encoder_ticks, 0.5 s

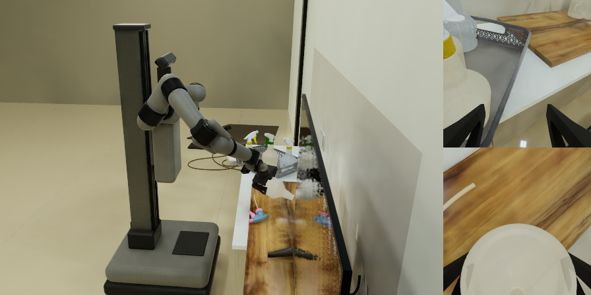R joints -54 35 -81 -90 -35 -7 -28, 485 4 99, 25 47 -85, 41 74 53, 82. L joints 2 87 -63 -72 100 -66 -65, 294 468 91, 79 -53 -29, -53 -84 11, 58. Torso joints 338. Base. Camera 454 -1679 892, -10 93 -34, 99 11 0
1437,2448,1131,1022,1650,1974,1729,82,2069,3035,1335,1228,3185,1300,1313,58,338,0,0,2048

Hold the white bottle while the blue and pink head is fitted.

1422,2466,1060,927,1528,2119,1807,41,1995,3046,1264,1156,3003,1377,1409,59,338,0,0,2048
